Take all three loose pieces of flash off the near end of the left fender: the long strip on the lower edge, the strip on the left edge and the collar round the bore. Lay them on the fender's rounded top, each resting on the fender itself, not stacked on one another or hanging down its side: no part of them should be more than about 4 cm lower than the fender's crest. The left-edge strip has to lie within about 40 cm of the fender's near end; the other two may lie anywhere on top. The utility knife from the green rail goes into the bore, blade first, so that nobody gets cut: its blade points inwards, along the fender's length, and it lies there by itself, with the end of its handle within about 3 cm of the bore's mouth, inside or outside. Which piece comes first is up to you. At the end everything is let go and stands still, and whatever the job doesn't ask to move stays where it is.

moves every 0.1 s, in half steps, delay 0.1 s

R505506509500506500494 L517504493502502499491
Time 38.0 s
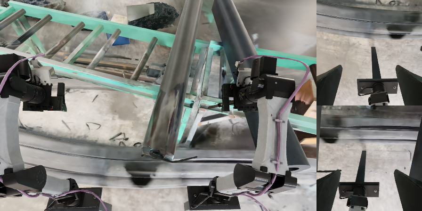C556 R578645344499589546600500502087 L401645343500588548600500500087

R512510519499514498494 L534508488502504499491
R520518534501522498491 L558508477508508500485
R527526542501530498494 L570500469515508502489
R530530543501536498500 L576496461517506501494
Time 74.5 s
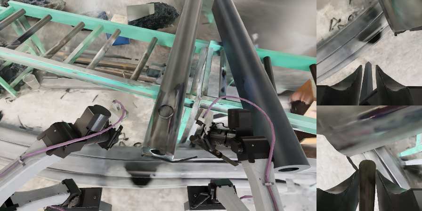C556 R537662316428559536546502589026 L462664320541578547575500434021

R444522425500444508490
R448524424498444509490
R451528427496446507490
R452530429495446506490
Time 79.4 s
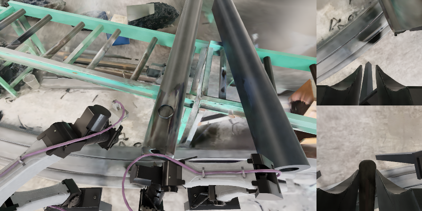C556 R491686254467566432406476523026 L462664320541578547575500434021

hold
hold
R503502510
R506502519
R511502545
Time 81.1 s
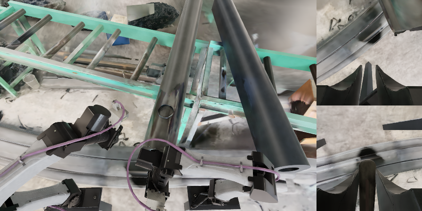C556 R499691275474585455404481519026 L462664320541578547575500434021

R495470568566526497490
R494468573568528499490
R493464575571530500490
R494464579573530501490
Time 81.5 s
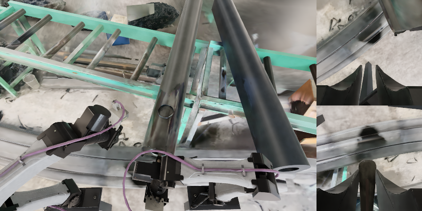C556 R500692278480596480403483517025 L462664320541578547575500434021

R494464579573532501490
R495464581575532499490
R493464581575532499490
R494460579575530501490
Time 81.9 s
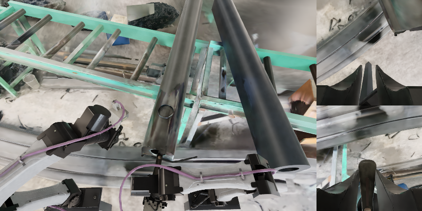C556 R500693283484599507403483519026 L462664320541578547575500434021

R496454578576528503490
R498448578576528503490
R497444576576526503490
R497442574575526505490
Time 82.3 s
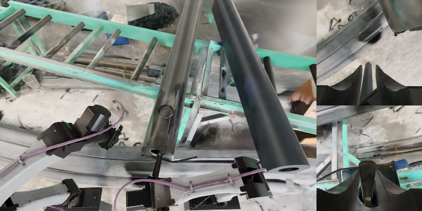C556 R502693287492594533403485519026 L462664320541578547575500434021

R494442564563522508490
R492442559560520512490
R494442556559518510490
R494444552557518510490
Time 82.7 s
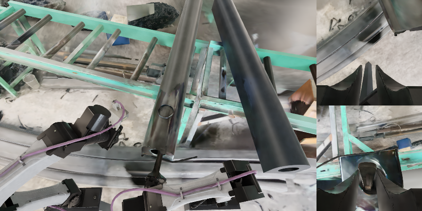C556 R503692292498586552403485521026 L462664320541578547575500434021

R493446546553514509490
R489446541548512513490
R489450534539510513490
R488450531533508513490
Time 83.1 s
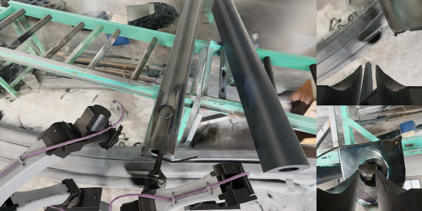C556 R503691295502578563404484523026 L462664320541578547575500434021

R489452526529506512490
R488456524525504513490
R488458522524504512490
R488460522522502512490
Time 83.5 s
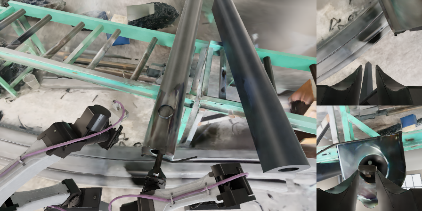C556 R503690296502576565405482524025 L462664320541578547575500434021

R489464520522502510490
R491470519519500507490
R492476515514498504490
R493484511509498502490
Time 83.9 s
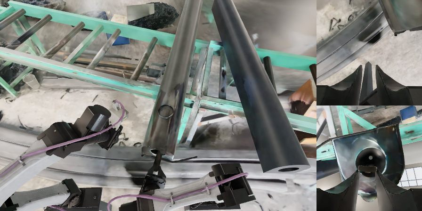C556 R502687297501571570406476525025 L462664320541578547575500434021

R496490507506498500490
R495492506
R497494505
R497496503
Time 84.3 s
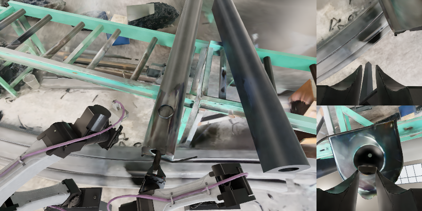C556 R502686298500570571406475524025 L462664320541578547575500434021

hold
hold
hold
R501504510496498495490
R504508520495498489490
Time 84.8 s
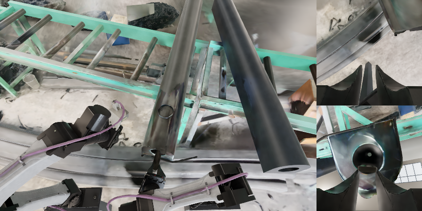C556 R502685298500570572406476524025 L462664320541578547575500434021

R507518538487498477490
R508528550478496469490
R509536552473496466490
R509544543469494467490
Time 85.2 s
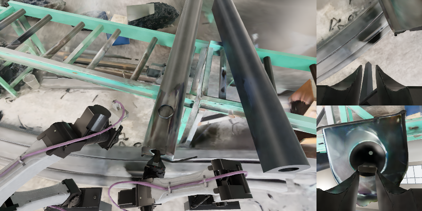C556 R504685309511570571404488526025 L462664320541578547575500434021

R505546530470492477490
R504544522473492485490
R504538513479494492490
R508532514486496494490
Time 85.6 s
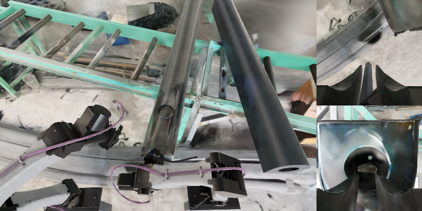C556 R504689314516575564403500524025 L462664320541578547575500434021

R512526511491498497490
R511524509491500497490
R511524509491502498514
R511524509491502498509
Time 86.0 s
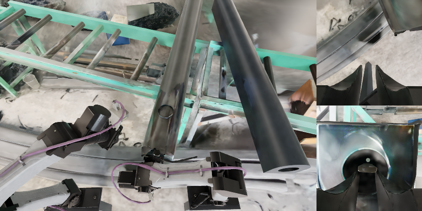C556 R504689314516575564403501523025 L462664320541578547575500434021

R511524509491502498507
R507524510494502500500
R507524510494502500500
R507524510494502500500
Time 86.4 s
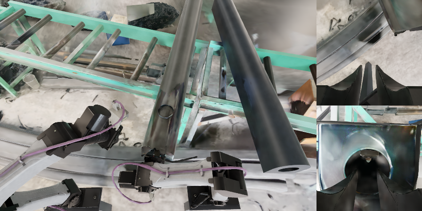C556 R505689314517575563403502523031 L462664320541578547575500434021

R503520497494502500500
R499516484494502500500
R495508456492502502500
R487500429489504505500
R500500416479510514500
R516512414466518527500
R543526419453526531505
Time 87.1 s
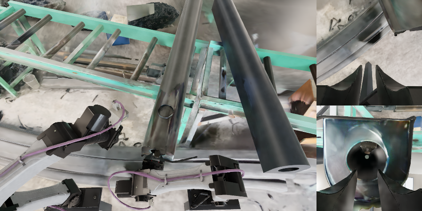C556 R504685308516575565403500523032 L462664320541578547575500434021

R555526417444528537505
R567532417439528535500
R569542417436526531500
R566546420434526530500
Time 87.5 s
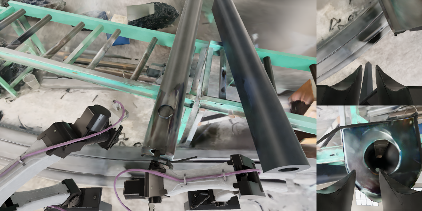C556 R512683301506586550407486535037 L462664320541578547575500434021

R563544423434526530500
R561542430434526530505
R557542433434526530505
R552540437434524530500
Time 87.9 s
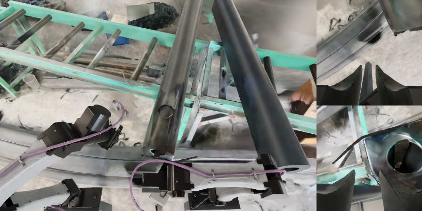C556 R522684298495595532416479549041 L462664320541578547575500434021

R547538440434522532500
R538538445435522534500
R529536450436518536500
R516536456438514537505
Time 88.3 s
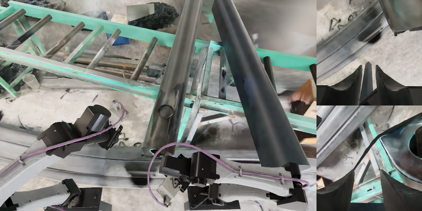C556 R531685298483597517431476569041 L462664320541578547575500434021

R506534458439510539505
R493530462442508542500 L510514493507498496500
R484526467443508548500 L521526487512496492500
R474522468448504549500 L527552473516492491506
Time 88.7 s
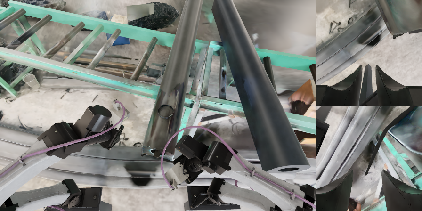C556 R538688301471596504449481584046 L465664320545574550574500433021

R464518471455500551500 L526566469519486488506
R458514471460496549500 L521568473521480487500
R459512475463500551505 L516570476523476487500
R458512479463502553505 L515570479525474486500
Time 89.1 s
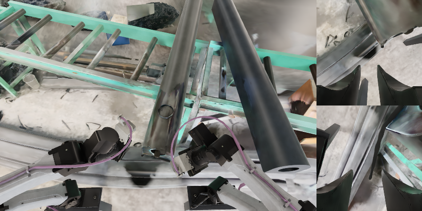C556 R539689303458591497460485591048 L474674313552563558575500433026

R458512479465502552500 L508564483523474487500
R457510481468502553500 L501556489523472487500
R458506483470504553500 L499542496525472486500
R456504484473504550500 L495536497522474489500
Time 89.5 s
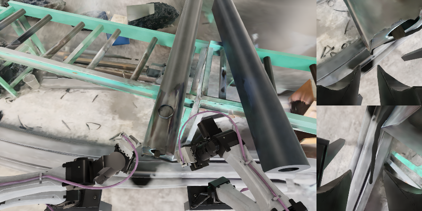C556 R540692306446584492470490595050 L480682308554548569579499438026

R455500482477502549500 L490536501519478494500
R458502483477504549500 L487534504516480497500
R461500487479506548500 L485530505513484500500
R461500487479508548500 L485526505511486501500
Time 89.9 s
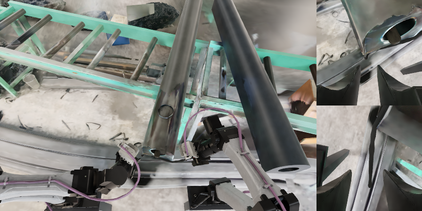C556 R540694308438578489476495597050 L482684307552539576582499443026

R459498487481508547500 L486526502511488501500
R458494485486506544500 L484524503507490504500
R458494485486508544500 L480524504506492507500
R461496489484510544500 L483518505504494505500
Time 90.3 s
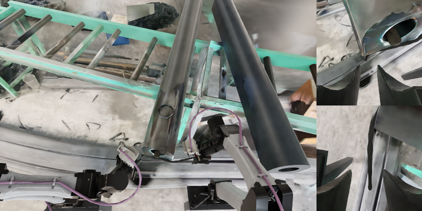C556 R541696309432572488481498598050 L483685307551535579584500446026

R461494487485508542500 L484518503502494506500
R458490485490504536500 L484518503502496506500
R458484485493502533500 L486518502502496506500
R460486485493504531500 L486516502502496506500
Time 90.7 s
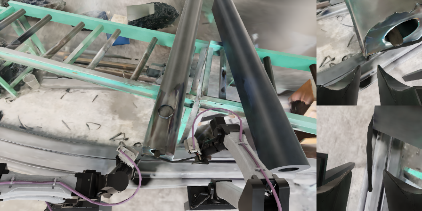C556 R541697309429569487483500599050 L481686307549535580585501447026

R460486485493504531500 L492510502
R460486485493504531500 L496506501
R464482492494504529500 L496504501
R468480497497504526500 L498502501
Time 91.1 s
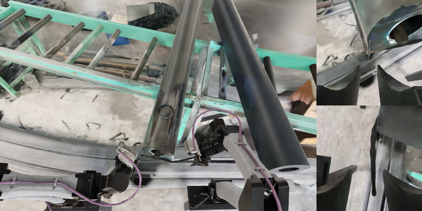C556 R539697307426566486483503599050 L481687308548535580586502448026

R473482500498504521500
R477484500499504517500
R484488503500502513500
R490490501500502508500
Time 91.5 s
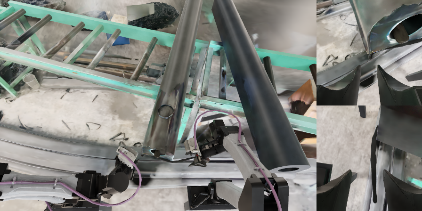C556 R537696307421560486484502599050 L481687308548535580586502448026

R494494502
hold
hold
hold
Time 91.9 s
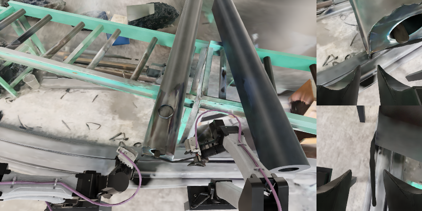C556 R536695307420558486485502599050 L480687308548535580586502448026

hold
R494510500 L505502509
R487520500500498500500 L510506518
R482530495 L516512526
R479534492494496500500 L515516531
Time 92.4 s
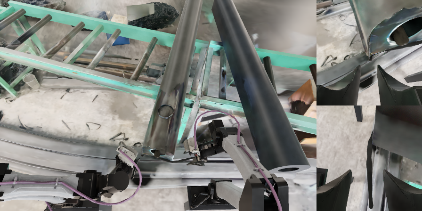C556 R534698308420558488484498599050 L482688310547534581586500450026

R478530490491498498500 L515518529499504504500
R485524490489500499500 L514514521499504504500
R487522491489502499500 L515512514499506504500
R489520493489500499500 L514508513501506504500
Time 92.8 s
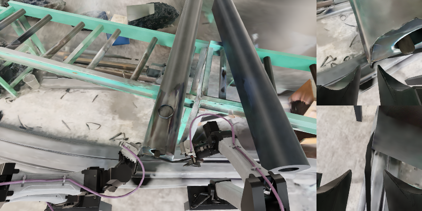C556 R532702308420558487483498598050 L483690314547536581587500450026

R489518493489500499500 L515504514
R490518495491500498500 L515506514
R493514496493500498500 L512504511
R494514493491500498500 L513502509
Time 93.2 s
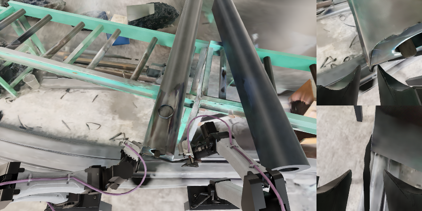C556 R530704308420558486482499598050 L484692315547536581586501449026

R494516495493500498500 L513500509
R496512495494500500500 L513498509
R498508492494500500500 L510496505
R498506494 L510494505
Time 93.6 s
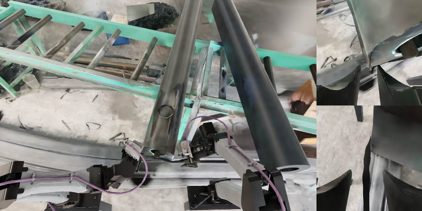C556 R530706308420558486483500598050 L485693316547536580586502449026

R499504496 L510492505
R499504496496500499460 L510492505502502499473
R499504496496500499460 L507492504502502499473
R499502498498500499467 L507492502501502498490
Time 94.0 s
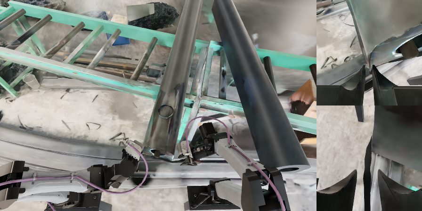C556 R530706308420558486483501599012 L486693316548536580585502448001

R498502499498500499488 L504490505
R498502499498498499491 L503492503
R499502498500498500491 L503492503
R498500499500498500491 L503492503
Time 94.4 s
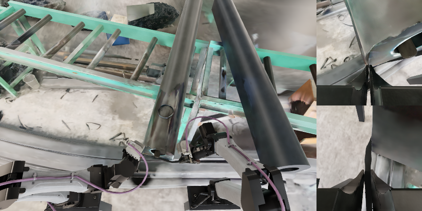C556 R530706308420558485483502599010 L486693316548536580585502447001

L503492503
L503492503
L503492503
L503492503
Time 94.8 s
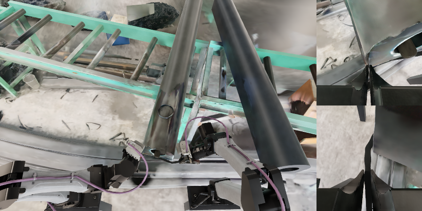C556 R530707307421559484482503598010 L486693316548536580585502447001

L503492503
L503492503
L503492503
L503492503
L503492503
L503492503
L503492503
L503492503
L503492503
L503492503
R496498495 L499492498
R492500488 L498492494
R483502472 L490488482
R476504453 L481486472
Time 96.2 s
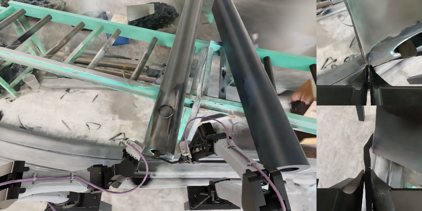C556 R528706307420559485481499598010 L486693316548537580585502447001

R469506436491504498491 L453476468
R464508429489506497491 L431470470501494496499
R464502427484512494491 L422470475498494494499
R469498432481516491491 L424482477495494497499
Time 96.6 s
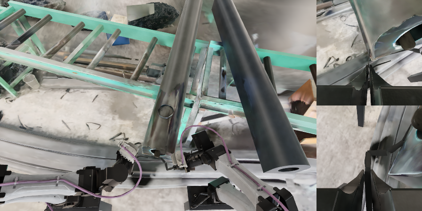C556 R521705298419556484476493597010 L479687312548536580585503447001

R487472456481524493491 L447488482491496497499
R504452480481532493491 L471490486486498496499
R510448497486532494491 L486488487486498494499
R505428511494528500491 L499474490485500490499
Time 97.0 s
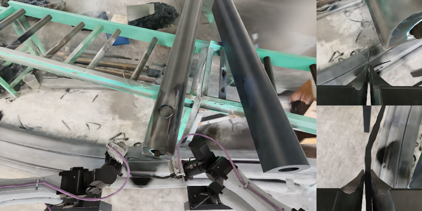C556 R518698289417554486483500598010 L470685310546541579586504449001

R506416515499526502491 L504466493484500488499
R509408516502526506491 L504468493482500489499
R507430517503522503491 L505478490485500490499
R510430518503524503491 L510476491478500490499
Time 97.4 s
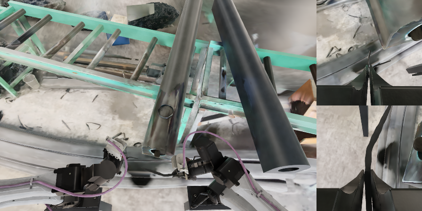C556 R519685289414551492490500600010 L470680310546544577586498450001

R514426519502528501491 L511472495472500491499
R514408521506530505491 L518466497468500491499
R511430522505526503491 L519476492474502489499
R513432538502534499491 L524472491466504489499
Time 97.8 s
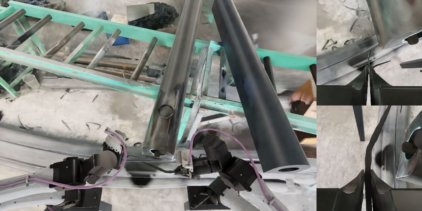C556 R519675289413548498498500600010 L470676312544551573588492452001

R520426553499546498491 L523464493456504492499
R518426576501554496491 L532450497449502488499
R520444590498560492491 L539446492447504484499
R518474576495548491491 L535466483459504487499
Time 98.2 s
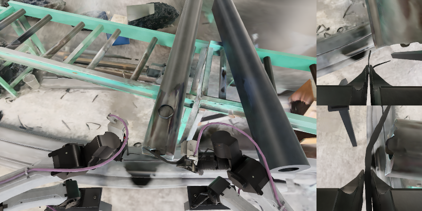C556 R521662296413547516517499598010 L473668315543567561589481458001

R518480582495548491491 L535470483459504487499
R517474591500550492491 L531470487455502490499
R515472585502546493491 L531470491461502489499
R516476589500548492491 L536472494461502489499
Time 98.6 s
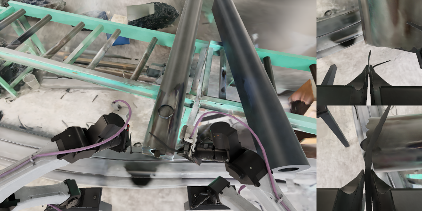C556 R521659307419551530535501594010 L477663317545576548588471463001

R518474597500550492491 L536474496457500490499
R517474593500546494491 L537476499460500491499
R518480597500548494491 L542484500460498491499
R519478599500550494491 L545486503457498490499
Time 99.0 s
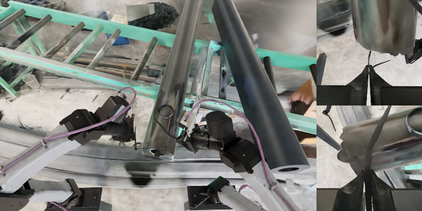C556 R521658318427555542551502586010 L482659320545582534589464471001

R518476597502548493491 L543488506460498491499
R521480600500548494491 L545494510458498492499
R521480604502550493491 L547498511458496492499
R520482603502550493491 L548498513460496491499
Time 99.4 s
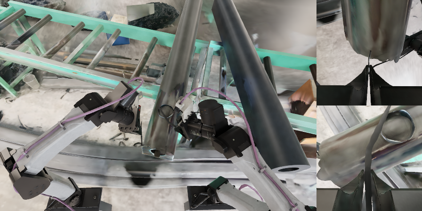C556 R520657332438559552566503575010 L488658326546586520588457480001

R522480602503550495491 L547504511458496492499
R523482606503550495491 L547504511458496492499
R523482606503550495491 L546506514458496492499
R525486607503550495491 L543510510460496491499
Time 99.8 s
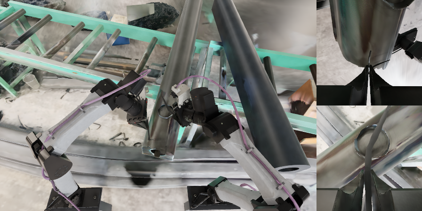C556 R519657344448561559576503564010 L494660331547588507588454489001

R525486607505550496491 L542512508462494490499
R527486607505552496491 L539512505462494490499
R527490607505552496491 L530516497469496493499
R528490609505552496491 L522520491475496493499
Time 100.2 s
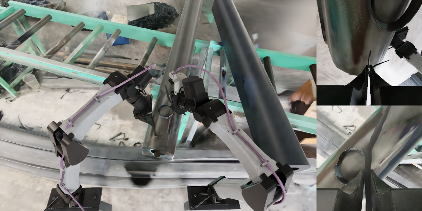C556 R519658361462563568588502547010 L500664336550586494586450500001

R530492610508552498491 L517520487480498496499
R532494609508552498491 L512518484482498497499
R534496607508552498491 L506524479482498501499
R534496607508552498491 L503528480482498503499
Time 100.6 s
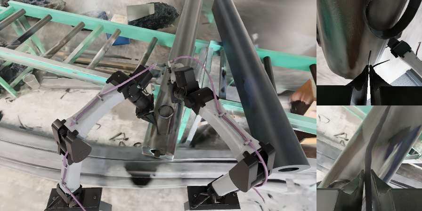C556 R519660376476564573595502530010 L502664337554584492584446501001

R533502605510552497491 L503524480482498503499
R535506604510552497491 L503520480484498503499
R537506589510546497491 L503518480485498505499
R537512570510538497491 L501518481485498505521
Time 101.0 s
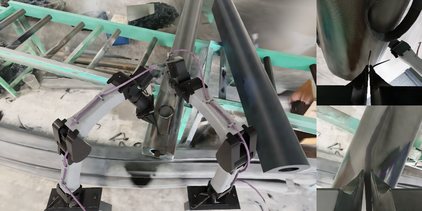C556 R519663390490563577599501513010 L502665337554584492584446501001

R536516552510532497491 L501518481485498505521
R534510536510526497491 L492504481485498505515
R532510524507522496491 L481492485487498504500
R532510518503518495491 L458478492495500504500
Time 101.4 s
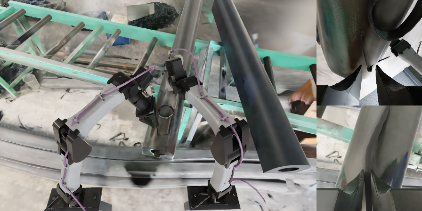C556 R519665395494560580600502506010 L500666335551585487586449505021

R533514513500516494491 L439464499
R531514512500516492491 L444458500508502498500
R531514512500514492522 L435458492515506495500
R531514512500514492522 L425458478518510497500
